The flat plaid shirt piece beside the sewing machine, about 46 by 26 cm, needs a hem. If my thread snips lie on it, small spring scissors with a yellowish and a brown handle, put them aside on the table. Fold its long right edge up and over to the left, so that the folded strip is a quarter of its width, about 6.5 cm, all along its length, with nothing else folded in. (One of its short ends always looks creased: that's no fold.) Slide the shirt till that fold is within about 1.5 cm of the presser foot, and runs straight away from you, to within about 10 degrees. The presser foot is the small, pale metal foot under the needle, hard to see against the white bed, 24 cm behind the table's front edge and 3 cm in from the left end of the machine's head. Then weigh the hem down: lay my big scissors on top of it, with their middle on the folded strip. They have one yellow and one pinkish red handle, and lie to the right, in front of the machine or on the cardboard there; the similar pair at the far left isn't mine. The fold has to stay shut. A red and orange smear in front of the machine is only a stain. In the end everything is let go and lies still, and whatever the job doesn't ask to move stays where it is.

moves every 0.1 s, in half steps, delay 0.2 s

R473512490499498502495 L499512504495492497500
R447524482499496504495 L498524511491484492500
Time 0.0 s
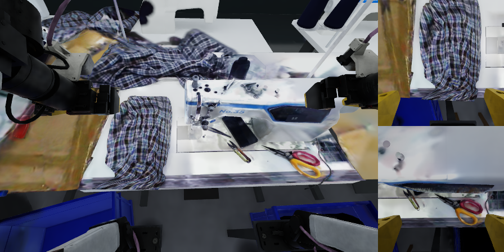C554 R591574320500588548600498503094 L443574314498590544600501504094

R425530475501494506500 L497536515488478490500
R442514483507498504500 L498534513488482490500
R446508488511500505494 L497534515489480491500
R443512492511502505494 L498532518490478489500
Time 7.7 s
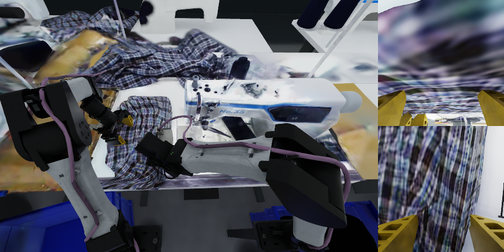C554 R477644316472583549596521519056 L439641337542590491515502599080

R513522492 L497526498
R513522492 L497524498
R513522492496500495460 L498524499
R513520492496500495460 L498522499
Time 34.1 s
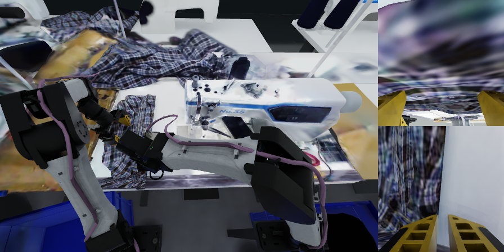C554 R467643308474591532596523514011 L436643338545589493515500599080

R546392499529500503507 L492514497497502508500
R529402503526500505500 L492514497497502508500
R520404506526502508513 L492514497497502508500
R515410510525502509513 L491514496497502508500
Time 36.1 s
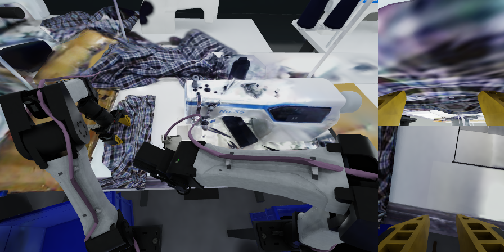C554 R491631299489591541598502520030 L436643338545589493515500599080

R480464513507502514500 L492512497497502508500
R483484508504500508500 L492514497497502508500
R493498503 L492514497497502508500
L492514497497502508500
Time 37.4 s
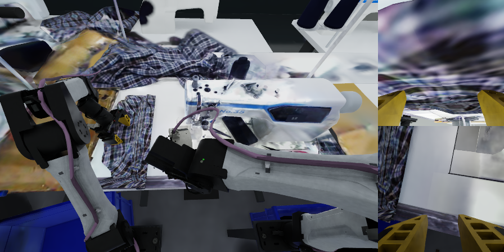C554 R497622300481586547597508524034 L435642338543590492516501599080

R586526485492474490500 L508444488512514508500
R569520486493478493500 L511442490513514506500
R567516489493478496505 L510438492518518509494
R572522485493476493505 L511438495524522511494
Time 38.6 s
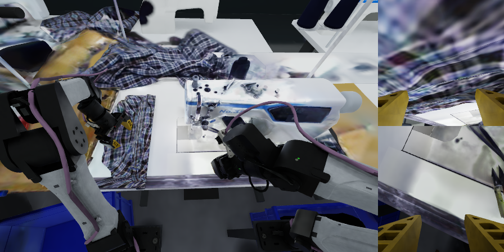C554 R533622300475587542589504545048 L438638331532594493537494593075

R588536464484468487500 L507450500531526515495
R571532468486472488500 L505450503530522513500
R567532463485468490506 L506448506530522513500
R568534461482466491506 L506450506532524514500
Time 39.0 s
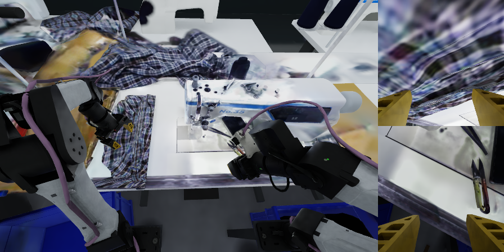C554 R544623300475588540586502551053 L439637330528596496546490588067

R581536460482464491500 L508450503533526515500
R562532460483468493500 L506450506530522513500
R556532455483462496505 L504448508532522514492
R556530455482460498505 L503450509532524514492
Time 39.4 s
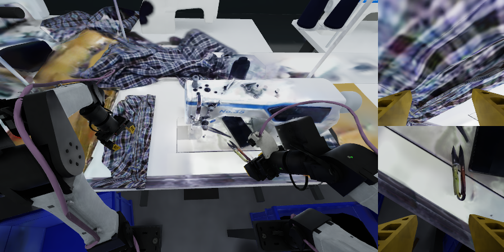C554 R559624300478590537583497556058 L441636327524597501556486582067

R569530457484462499500 L508452503533526515500
R549528458484464502500 L507452507530522513500
R542524458483460503506 L506452509532524514500
R544520462485458505506 L506452509532524514500
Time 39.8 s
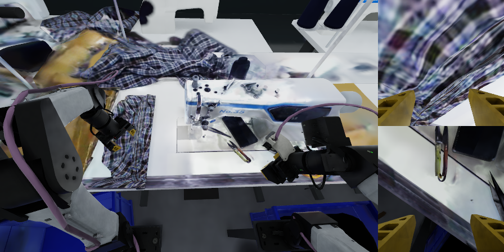C554 R573626298480592533578495563062 L442635325520598506564482575059

R558516466487460506500 L507454504533526515500
R540508476493466507500 L504452508531522511500
R536506478496464509500 L505454511533524512493
R539508480495464511500 L507456512534526513493
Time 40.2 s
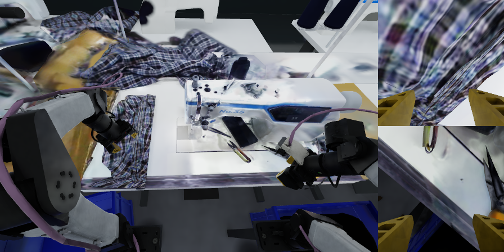C554 R585629295480595525571496570067 L444634323517598511572480566059

R555510481495468511500 L510458507533528515500
R537508484495472511500 L507456512532524514500
R536508485498474511500 L505456515534524513500
R540510486497476512500 L506460513534524513500
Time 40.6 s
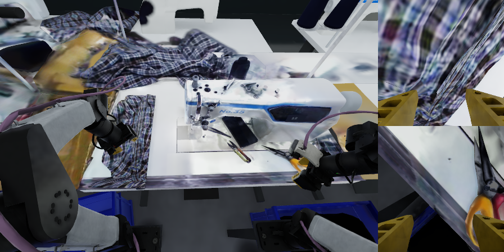C554 R597630294480596521563496577067 L445634320514598516580479557053

R556514484496480514500 L509462508536528514500
R537514484496484514500 L507460514533522512500
R536514485497482512500 L508460517534524513495
R542514487498482511500 L508464517536524514495
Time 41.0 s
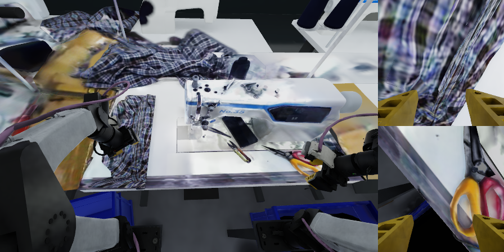C554 R608632294479596519558496581067 L446634318513597522586478547053

R552516491495484511500 L510468514536526514500
R539516487495488511500 L508464517533522512500
R524520492497488512500 L507464522534524513500
R512524493498490513500 L506466523534524513500
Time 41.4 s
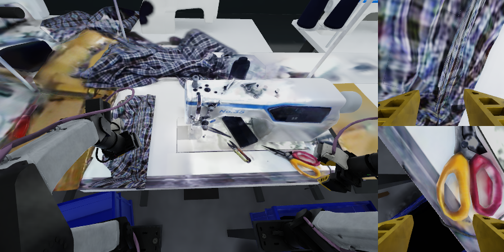C554 R619633293479596518553496585067 L448635316511595527591479537049

R509528494497492515500 L508468520534522513500
R506526494497496515500 L506466520533520512500
R503522495498496513500 L505462525532518509500
R496516495498498513500 L503460528531514508500
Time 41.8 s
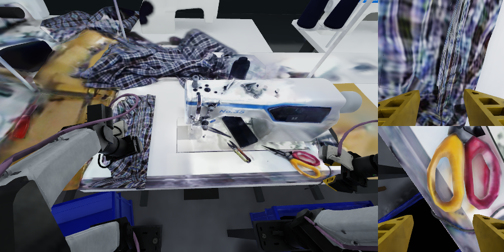C554 R625636294478596516549496587067 L449636315511594532594480527049

R487512494498498513500 L505464525531516508500
R481510492497498515500 L507466522532520509500
R478508493496500517500 L512468518534524510500
R477508492496500517500 L513468520536526511500
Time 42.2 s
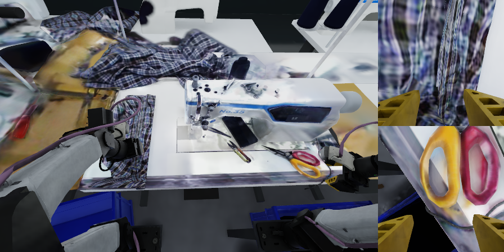C554 R628638294479596516548496587067 L450637314510593536596482521049

R475508491496500517500 L511462527532520509495
R475506491497500515500 L506458530530514505495
R477504492498500513500 L504456534527510503500
R482502495498500511500 L504456531525508502500
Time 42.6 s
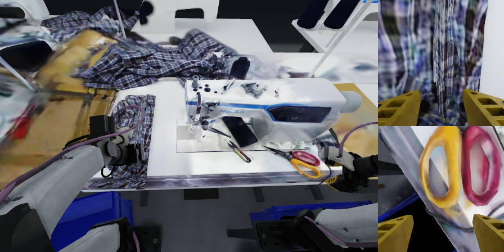C554 R627638294478596515548497588067 L451639312510591540598485512045

R486502496499500509500 L504458527523506501500
R492502497 L505458525523506501500
R496500499 L505464522521504502500
L505478515513504499500
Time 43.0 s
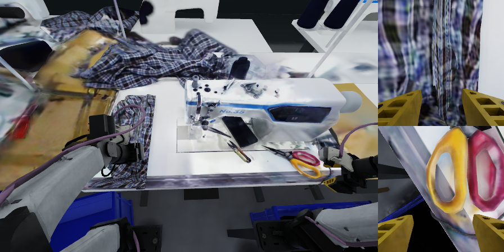C554 R625639293473595515548500588067 L451637314509590543599485509044

L504492508
hold
hold
hold
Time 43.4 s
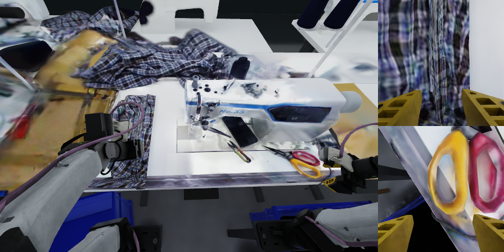C554 R625639293472595515548500588067 L452634316510586550599485506044

hold
L497516505
L496528509
L495536511
L496530509
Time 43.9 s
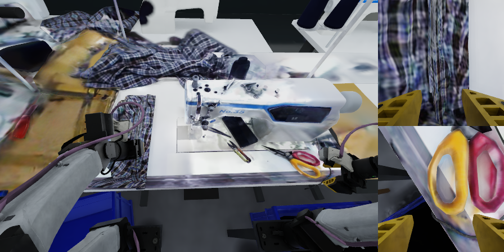C554 R625639293472595515548500588067 L452634316511586550599484506044

L496522509
L495518508
L497518505
L497522501
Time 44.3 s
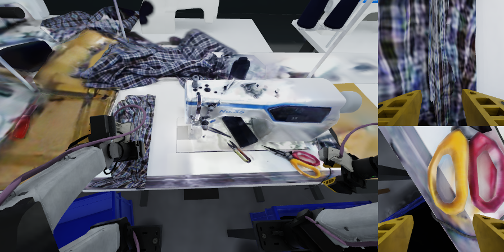C554 R625639293472595515548500588067 L451639318511587549599484506044

L498522499
L497522501
L498518499
L498516496
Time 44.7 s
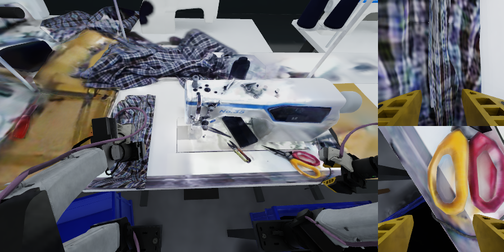C554 R625639293472595515548500588067 L451641318511586550599484505044

L497514493
L498514492
L499514490
L499514490494500501460
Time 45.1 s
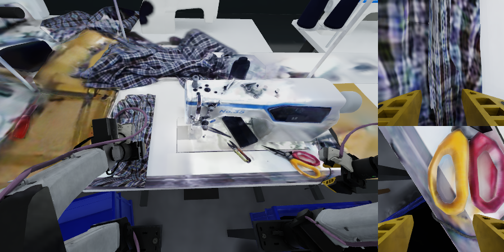C554 R625639293472595515548501588067 L451642319511585551599484505044

L499514490494500501460
L499516487493500500477
L500522478489500502486
L498518477489500502486
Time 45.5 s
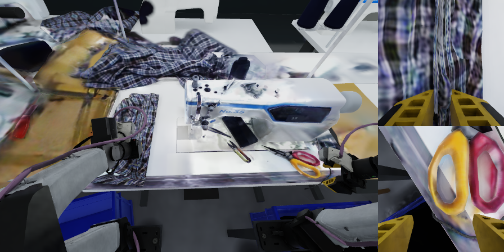C554 R625639293472595515548501588067 L451641321511584554599484504015

L500516478489500502486
L500516478490500501490
L499514480490500501490
L499514483492500502490
L499514483492500502490
L499514483492500502490
L499514483492500502490
L499514483492500502490
L499514483492500502490
L499514483492500502490
L499512483492500502490
L499512483492500502490
L499512483492500502490
L499512483492500502490
L512506489492500502490
L525498495492498502490
L545496496492498502490
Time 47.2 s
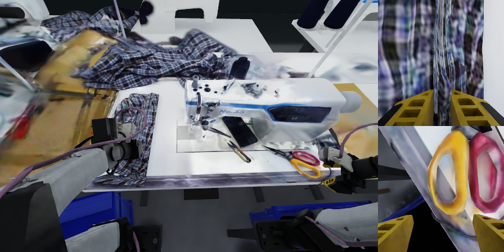C554 R625639293472595515548500588067 L451641321511584554599484504015

L562496497492498497490
L574500493494498494490
L579500492494494494490
L582500492496494492490
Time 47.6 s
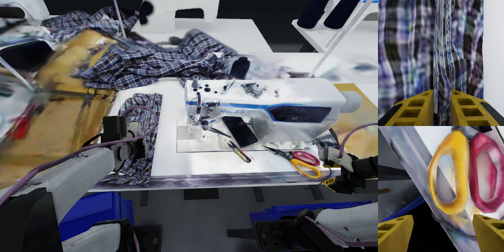C554 R625639293472595515548500588067 L456641321508585552599488504015

L582502492496492492490
L579502492496490492490
L580502495496490492490
L579500497497492491490
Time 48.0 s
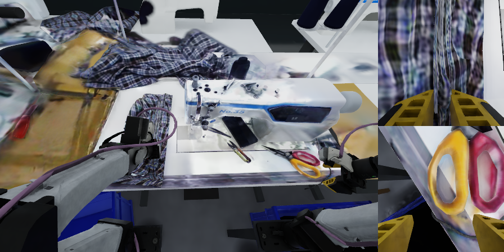C554 R625639293472595515548500588067 L469641320508585552599489503015

L573502498497492491490
L559502498497492491490
L560500499495498489490
L563500498496502488490
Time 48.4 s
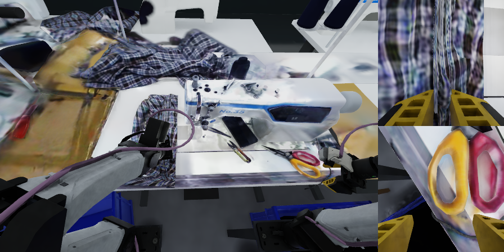C554 R625639293472595515548500588067 L478641319504585552599490508015

L566502498495506485490
L567504496496508481490
L572506497495510478490
L578506498495512475490
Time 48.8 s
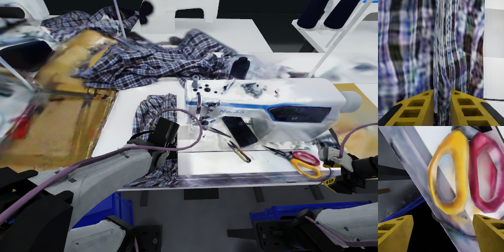C554 R625639293472595515548500588067 L479640319496585552599496512015

L583506497494512472490
L588504498495514471490
L592504498495514468490
L590506497494516465490
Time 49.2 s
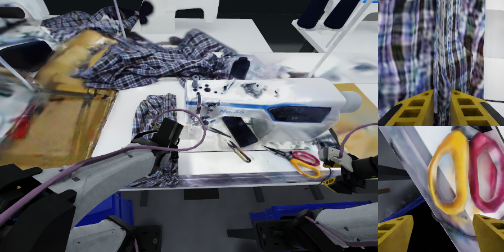C554 R625639293472595515548500588067 L480640319492584553599500514015

L588506498493516464490
L573508495492516468490
L550508492492512476490
L545506494492510480490
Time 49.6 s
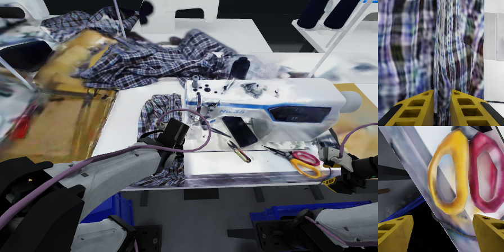C554 R625639293472595515548500588067 L485640320498584554599495512015

L542504494493510481490
L539504495495508482490
L539504495495510482490
L539504495495510482490
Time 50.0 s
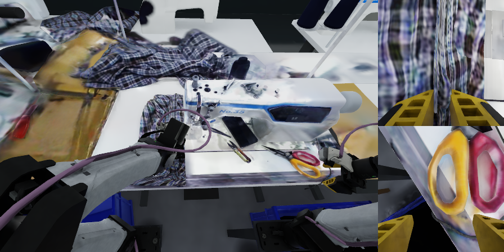C554 R625639293472595515548500588067 L486640320500585553599493512015

L539504495495510482490
L538504494494508484490
L538504494494508484490
L538504494494508484490
L538502494494508484490
L538502494494508484490
L537502495494508484490
L537502495494508484490
L537502495494508484490
L537502495494510484490
L537502495494510484490
L542502494493508488490
L548500496494508491490
L547498497494508491490
L544498495493508496490
L540498497492506497490
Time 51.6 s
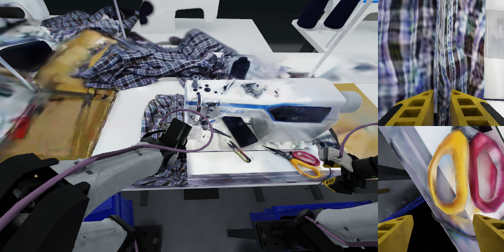C554 R625639293472595515548500588067 L489640320500585553599493511015

L538498496493504496490
L535500497494504494490
L531502496495504489490
L528502497495504489490
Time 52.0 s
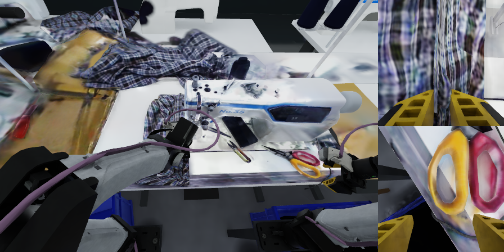C554 R625639293472595515548500588067 L491640320498585552599497510015

L528502497493504488490
L528502497493504488490
L528500497495504489490
L528500497496506488490
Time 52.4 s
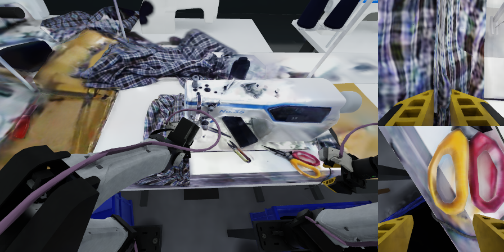C554 R625639293472595515548500588067 L491640320497585552599498510015

L527502496496506488490
L525502498496506488490
L525502498496506488490
L525500498495506489490
L525500498495506489490
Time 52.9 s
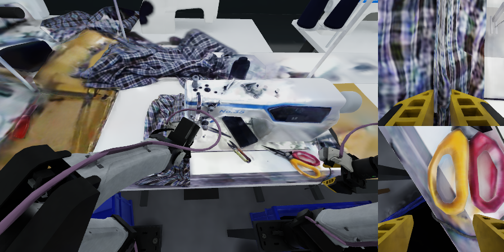C554 R625639293472595515548500588067 L491640320497585552599497510015

L525500498495506489490
L523500498497504491490
L521500497497504491490
L521500497497504491490
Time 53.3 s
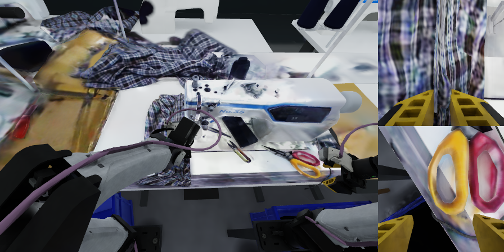C554 R625639293472595515548500588067 L492640320498586551599497510015

L518500498498504492490
L517500499498504492490
L514500500499504494490
L509498501
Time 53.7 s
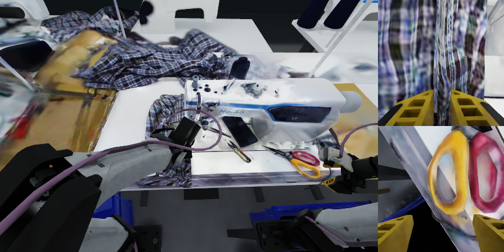C554 R625639293472595515548500588067 L493640319499586551599495509015

L509498501
L509498501
L509498501
L508498503
L508496503
L508498503
L508498503
L508498503
L508496503
L504498501501502496514
L502498501501502496512
L502498501501502496510
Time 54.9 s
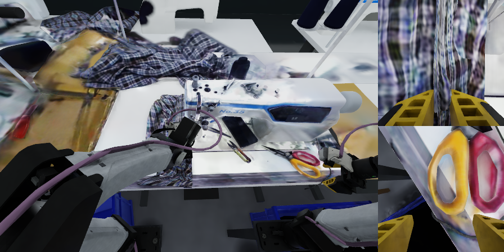C554 R625639293472595515548500588067 L493640319500587550599495509015

L497486515508498498500
L493472514510496499500
L491458513510494499500
R503518495500502500500 L486436507511494498500
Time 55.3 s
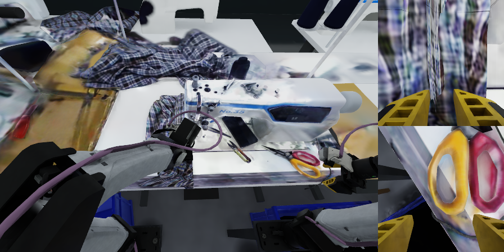C554 R625639293472595515548500588067 L494642317503589546600494506026

R505534492500504500500 L480414501513494499500
R504544493 L456402509514490500500
R506546499 L439394524519486500500
R507538504 L442404534520486499500
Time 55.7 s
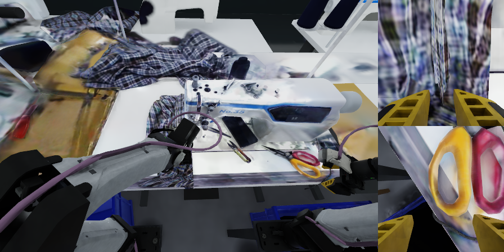C554 R625641292472595515549500587067 L493640312503592539600495504026

R498526511 L426416536519482500505
R483518511 L419422533518482502505
R477510513 L412420536517482504500
R473506516 L408414538518482505500
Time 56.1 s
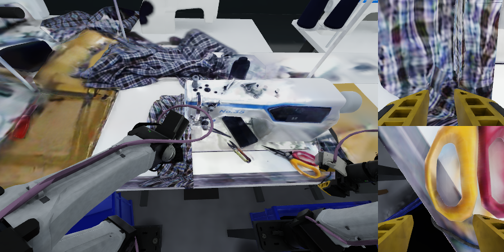C554 R625645292473595516550500587067 L485632310502593535600495508029

R474502519 L407414540518484505500
R474498519 L405418536517486507500
R471498519 L403420532516486508507
R471498519 L402420529518488509507
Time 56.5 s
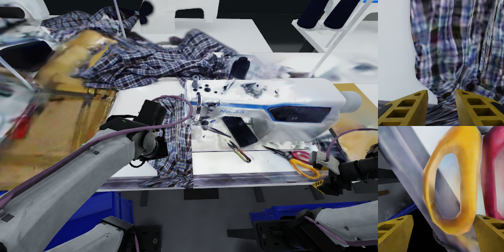C554 R621647294473595514549501587067 L472627310499595531599496516030

R471498519 L406422527519488510500
R479498517 L426430528521492511500
R480498516 L434434528520492513500
R483498515 L437436530520492513500
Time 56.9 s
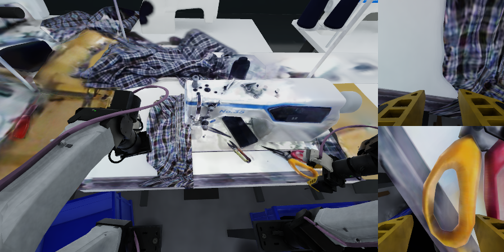C554 R618647295473595514549501587067 L461622310498596526598496521036

R483498515 L433438533522490514500
R484498513 L438444533522490514500
R485498512 L444450530520490513500
R487498513 L447452530520490513500
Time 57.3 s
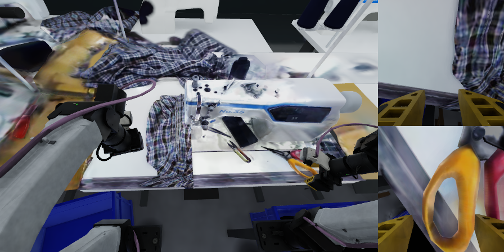C554 R615647297474596513549501587067 L455618309497597525597497523036

R487498513 L448452533522490514500
R487498513 L449452534522490514500
R487498513 L449454534521490516500
R488498511 L449454534521490516500
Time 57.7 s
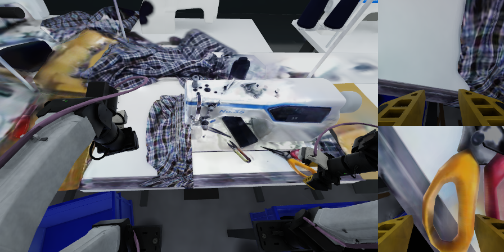C554 R614647297474596513549501587067 L452617309498597523597497523036

R488498511 L454456534522490517500
R489498510 L459458533523490515500
R492498509 L462458532523490515500
R492498509 L461458534525490516500
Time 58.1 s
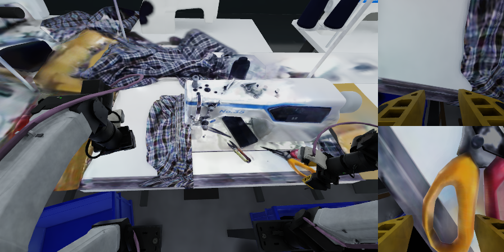C554 R614647298474596513550501587067 L450616309497598522597497524036

R492498509 L461458534525490516500
R492498509 L461458534525490516500
R493498507 L466460533525492514500
R496498507 L472468527520494513500
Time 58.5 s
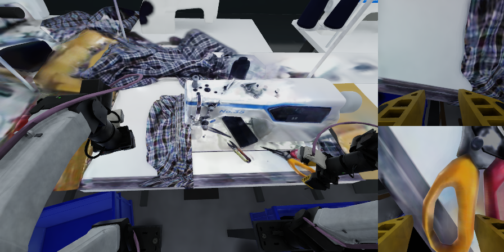C554 R613647298474596514550501587067 L449615309497597522597497524037

R498500506 L483480518513496509500
R499500504 L492492509506498506500
R499500504 L496500502
R499500504
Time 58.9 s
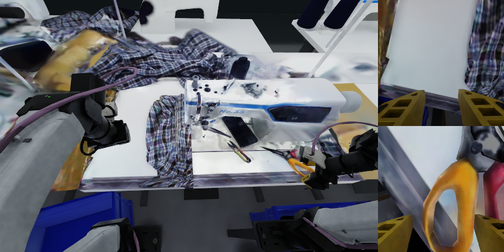C554 R613646298473595514550501586067 L446611313491595531596500527037

R499500504
hold
L504502498
L504502498
L504502498
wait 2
R501500503501500498493
R501500503501500498493
R500500500500500500486
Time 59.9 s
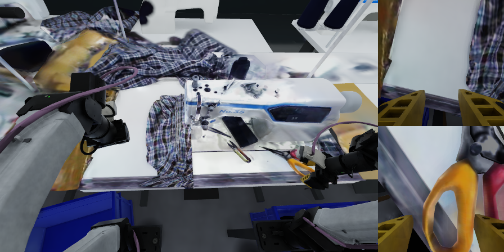C554 R613646298473595515550501586066 L445611313490594532596501527037

R502500497498500499486
R501500491496500499486
R501500491496502499486
R501500491496502499493
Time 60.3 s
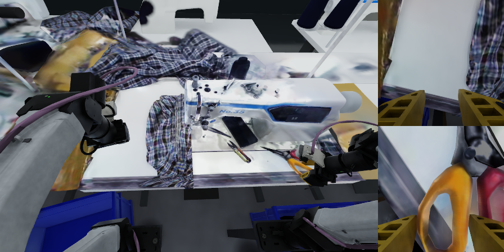C554 R612646300473595517550499587056 L445611313490594532596501527037

R501500491496502499493
R501500491496500499493
R503500492
R502486489
